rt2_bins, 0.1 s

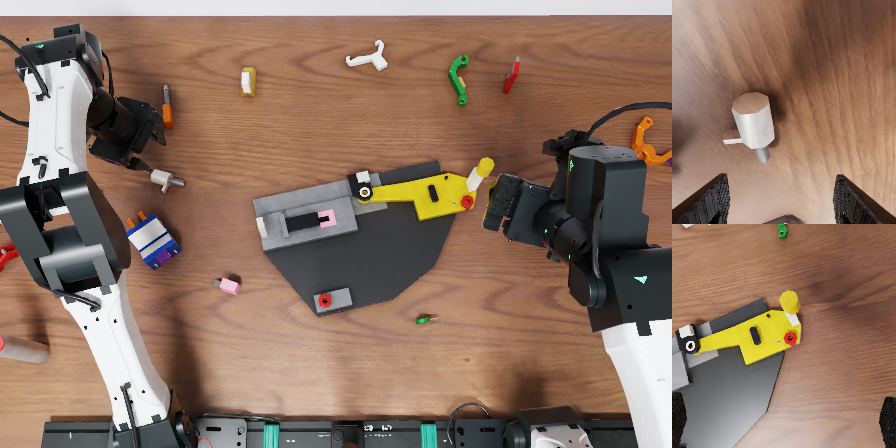R 300 -220 247, 62 6 -78, -15 -97 -20, 94. L 445 326 71, -3 -25 -97, 93 -37 7, 51. Camera 41 24 908, 32 0 -95, 0 -100 0

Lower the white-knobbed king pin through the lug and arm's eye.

0 128 128 128 128 128 128 0 127 129 128 128 130 130 120
